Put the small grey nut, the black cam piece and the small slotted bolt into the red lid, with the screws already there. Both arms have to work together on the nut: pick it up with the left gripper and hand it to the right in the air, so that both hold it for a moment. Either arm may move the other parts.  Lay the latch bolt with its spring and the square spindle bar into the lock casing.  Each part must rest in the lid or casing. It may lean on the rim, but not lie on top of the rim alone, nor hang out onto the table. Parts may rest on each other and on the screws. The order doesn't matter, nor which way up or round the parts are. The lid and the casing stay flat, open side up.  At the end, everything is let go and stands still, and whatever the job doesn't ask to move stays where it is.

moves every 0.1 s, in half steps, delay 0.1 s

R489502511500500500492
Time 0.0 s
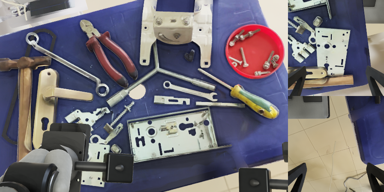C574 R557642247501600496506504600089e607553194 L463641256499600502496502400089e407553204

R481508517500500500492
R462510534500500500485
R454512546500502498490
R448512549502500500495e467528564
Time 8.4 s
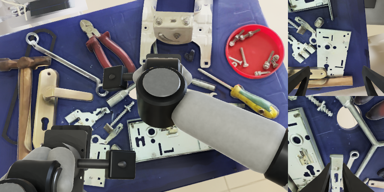C574 R502657294500600500504500600017e558579236 L464641257499600501501501400075e408556207

R512498505502502500490 L528522541498464498483e531550556
R525496515504504500490 L532524540498464498489e535554556
R548494530506506502490 L530518542500468498483
R562490541508508502490 L528516537500472498489
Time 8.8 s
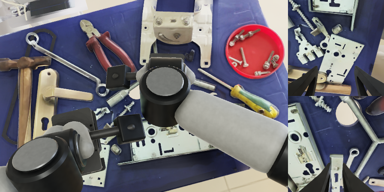C574 R505658295500600500506500600017e559579236 L468645266499600501526502404052e413565216

R560488541510508501490 L521520519498476498495
R558490539510508501490 L521518521498476498489
R560488543512508501490 L519518525498476500489e531544524
R564488543512508501490 L521518527498476498494e536524530
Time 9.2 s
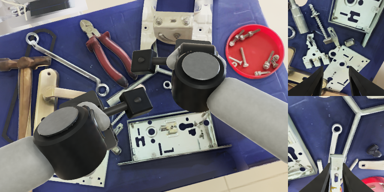C574 R517656302500600505511495599017e565578234 L472648273499600501544502410034e419576222

R568492540510508499490 L521516527498476498495
R568490542510510499490 L520512533500474500495
R568492544512510499490 L522506535502476500500
R575492546512510499490 L522510529500478500500
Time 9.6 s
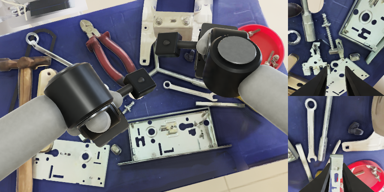C574 R528653310499599511516489598017e570577233 L475651279499600500560501420026e426580227

R572492542510508499490 L517512525500480500500
R566494537510508499490 L515514517498482498500
R550498529510506497490 L513512509498488498500
R541506524508504498490 L506516506498492500500e513488509
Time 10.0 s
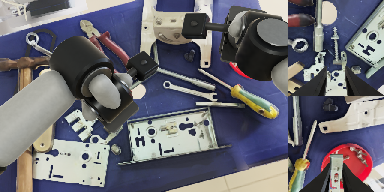C574 R539651317499599516522484596017e573576232 L478653284500600501570501429026e431584231

R537510522506504498490 L506520502e509476510
R539508522508504496490 L503512510502496500500
R531506520508502496490 L505506512
R523506517506500498490 L504508508502496500500e508478508
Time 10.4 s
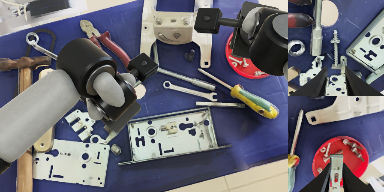C574 R544653319499598518524483595017e573576232 L478657284499600500573500431026e433582232

R527504515506502496490 L504508504e509470510
R521502513506502496490 L502500506
R515506511506500496490 L505498510
R515508511506500496490 L502506504e506474508
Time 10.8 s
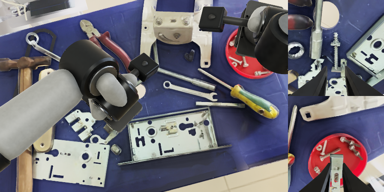C574 R547654321499598519525482595017e573577232 L479658285499600500574501432026e434579233

R511510509506500496490 L502510502e508468508
R511510509506500498490 L502504502
R509506510 L506500506
R511502509 L506500502
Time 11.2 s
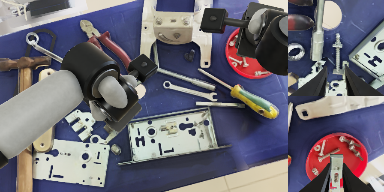C574 R548655321499598519526481595017e573578232 L478660285498600501574502432026e435575234

R511500509 L504500502e506484504
R509500510 Le504484504
R509500510504500496490 L504496502
R509498510504500496490 L506500500
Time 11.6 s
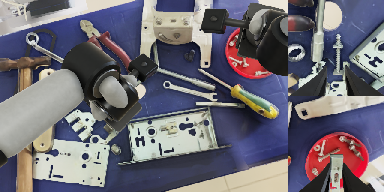C574 R548656321500598520526481595017e573578232 L478660286498600501574502432026e436574234

R504498506
R502498504
hold
hold
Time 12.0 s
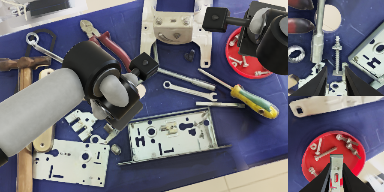C574 R549656322501598521526480595017e573578232 L479660286499600501574501432026e436574235

hold
L502506500
L502512498
L502524498500500500493
L500534498500500500493e514496505
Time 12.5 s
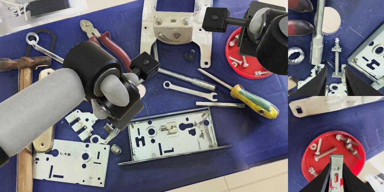C574 R549656322501598521525480595017e573578232 L480661286500600501574501433024e436574235

R500502500 L498536496e516492505
R500504500 L498522502
R502520498 L503508510
R502534498 L500508504
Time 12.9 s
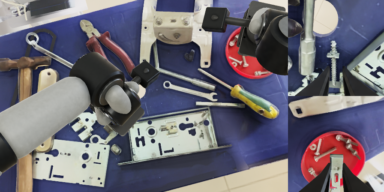C574 R549656322501598521525479594017e573579232 L480668284500600500574500433019e438574235

R502538496 L496508502
R498532496 L496508502
R498518500 L496506502
R498508500 L498504502e508490504
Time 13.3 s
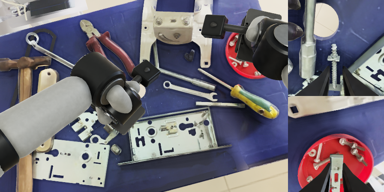C574 R549662322501598521525480595017e571582232 L480668285500600500574500433019e439574236

R500504500500498500514 L498502502500500502481e508488504
R500502500500498500512 L498498502500500500481
R502502500500500500510 L498500500500500500494
hold
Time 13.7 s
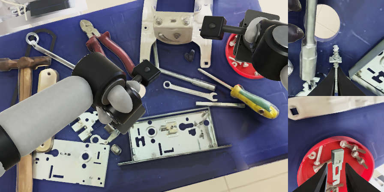C574 R549663322501598521524479595026e571582232 L480669285500600500574500433004e440573236

hold
hold
hold
R500488496 L500488500
R500476494 L500478500
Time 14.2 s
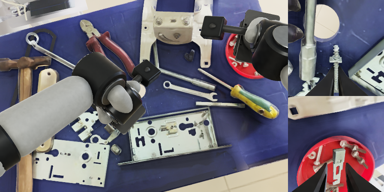C574 R549663322501598521525479595027e571582232 L480669285500600500574500433005e440573236

R499450488 L500458502
R499432482 L494444502
R499436486 L492452502
R499454488 L494464504e502460502
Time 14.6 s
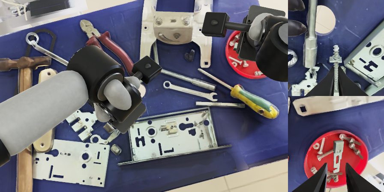C574 R549654321502597523524478594027e575579231 L480661285501600500574499433005e438569236

R497484484 L496482502e506470502
R495498486 L498488508
R493502488 L504496504
R493500488 L504500500
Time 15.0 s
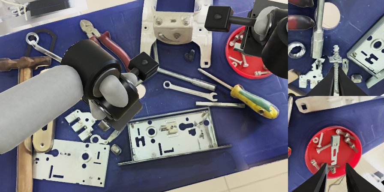C574 R549650320502597523524477594027e577576230 L479658285499600500574501433005e438565236

R493502488
R493502488 L504500500
R496500494
R498498496
hold
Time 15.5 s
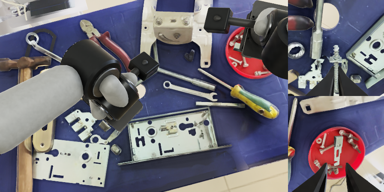C574 R549651319501598521525479595027e577576230 L479658285499600500574501433005e438565236

hold
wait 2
L506500498500506500495
L510500495500510500495
L520498491502522502495
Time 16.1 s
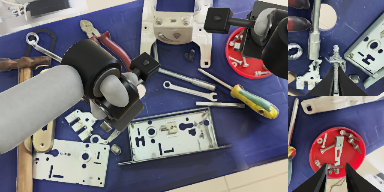C574 R549650319501598521525480595027e577576230 L480658285501600500573499432005e439565236

L529498484502532502495
L537498478500536502495
L537496480502538502495
L537496482502538502495
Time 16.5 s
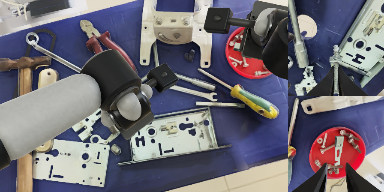C574 R549650319501598521525480595027e577576230 L486658281500600499558499418005e440563236

L539496482502538500495
L539496484502538500495
L539496482502540500495
L535502486502534502495
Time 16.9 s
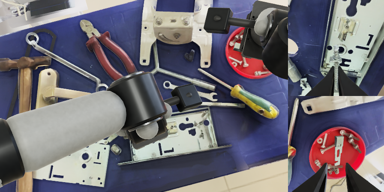C574 R549650319501598521525480595027e577576230 L494658277501600499534499406005e444560237

L531510486502530502495
L518520493502518500495
L506524498502508500495
L500522502
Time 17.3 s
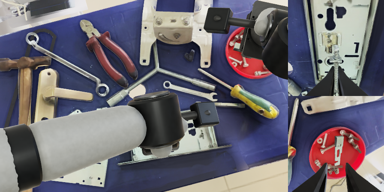C574 R549650319501598521525480595027e577576230 L500660274501600499518499402005e447559238

L498522500
L498516500502504502495
L498514502
L496512504
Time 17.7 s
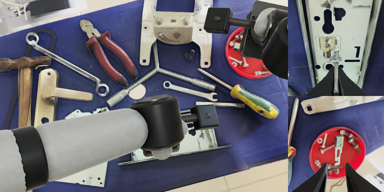C574 R549650319501598521525480595027e577576230 L500663274501600499517499401005e448561238

L496512502
L498514502
L498510502
L498508502
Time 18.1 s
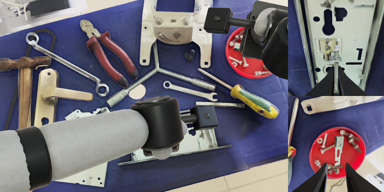C574 R549650319501598521525480595027e577576230 L500665274501600499517499401005e448562238

L496508502
L496506502502502502514
L496504502502500502511
L496502504502500502509
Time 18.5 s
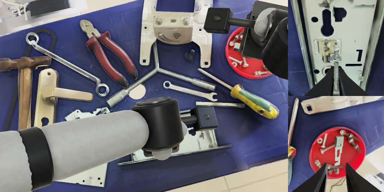C574 R549650319501598521525480595027e577576230 L500666274501600499517499401011e449563238

L496504502
L496504502
L498502502
L498500504
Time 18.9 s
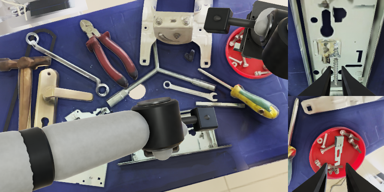C574 R549650319501598521525480595027e577576230 L500666274501600499517499401015e449563239

hold
hold
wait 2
L498486500
L498472500
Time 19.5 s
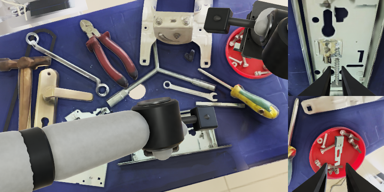C574 R549650319501598521525480595027e577576230 L500666274500600500516500401015e449562238

L494450496500496500506
L486436495498488502506
L472452495496476506510
L462472494495468510508
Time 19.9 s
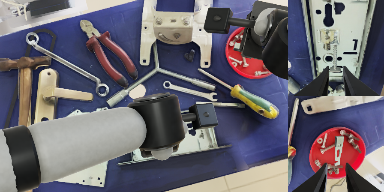C574 R549650319501598521525480595027e578576230 L498657274498600500521500402022e446558238

R495502486498496502500 L455490482493462510510
R488504471494494506500 L457496478491462511507
R483508449491490511500 L457498482493466510510
R483510435489486513500 L465496486494470508507
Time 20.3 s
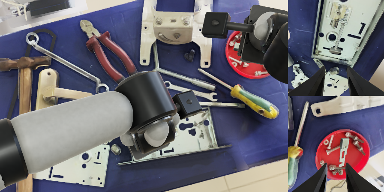C574 R546650315497598519522482596027e580575228 L490654272491599495545500411035e443560237

R482514429487484513500 L471498485494472506500
R482520427487486513500 L469496490494474506500e508470498
R482518433487486513500 L473496489494478504500e516458499
R485514443489488511500 L480490501498480504500
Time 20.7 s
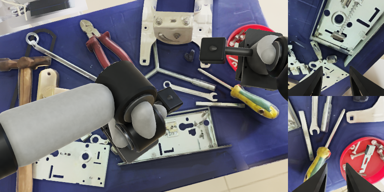C574 R542651302487599510513491599027e588574223 L482655268486598488561499421039e443560237

R490512456492492508500 L496488504500486502500
R488518469494494506500 L496502498500490502500
R489524477494494504500 L496510496500492500500e520478501
R489524481496496504500 L494514494498492500500e524472501
